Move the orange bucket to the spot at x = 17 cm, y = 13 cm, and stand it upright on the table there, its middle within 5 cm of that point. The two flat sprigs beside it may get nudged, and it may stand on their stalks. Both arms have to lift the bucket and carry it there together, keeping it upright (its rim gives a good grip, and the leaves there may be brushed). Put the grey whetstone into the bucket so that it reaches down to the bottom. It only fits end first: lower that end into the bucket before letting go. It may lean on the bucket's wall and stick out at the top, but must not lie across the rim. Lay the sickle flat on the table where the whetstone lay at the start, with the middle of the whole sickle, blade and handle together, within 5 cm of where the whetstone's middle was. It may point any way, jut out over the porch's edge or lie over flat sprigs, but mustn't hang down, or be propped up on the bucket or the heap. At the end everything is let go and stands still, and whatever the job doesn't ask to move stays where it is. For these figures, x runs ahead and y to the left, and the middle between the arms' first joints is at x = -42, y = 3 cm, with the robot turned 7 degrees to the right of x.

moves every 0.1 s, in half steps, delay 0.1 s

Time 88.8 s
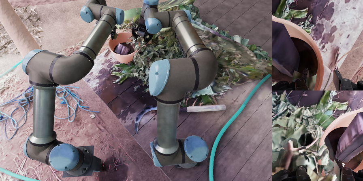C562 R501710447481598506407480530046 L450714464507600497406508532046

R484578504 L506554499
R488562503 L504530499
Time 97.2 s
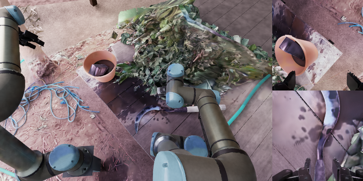C562 R550736346511599490496510599040 L364674409553584508417550523087

hold
R503522497
R507542494
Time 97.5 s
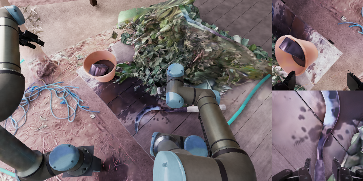C562 R550736346511599490497510599040 L364674409553584508417550523087

R512576491500498500500
R516592488
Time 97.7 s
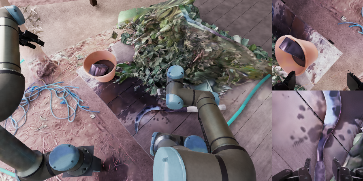C562 R551740345511599490496510599040 L364674409553584508417550523087

R514592488
R512576491498498500500
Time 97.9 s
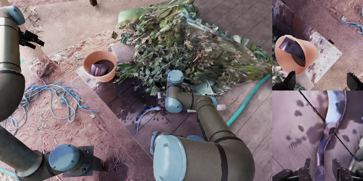C562 R552749344511599490496510599040 L364674409553584508417550523087

R507544494
R505524495
